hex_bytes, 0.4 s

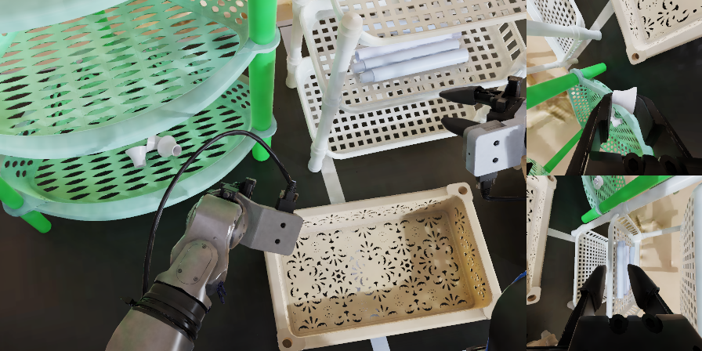R 230 608 343, -69 51 51, -15 -79 59, 30. L -26 718 260, 11 87 47, -31 48 -82, 28. Camera 848, 1 92 39, 100 -1 0

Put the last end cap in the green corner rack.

8008008008008008009F66F177C7D68F56EF84EFE7
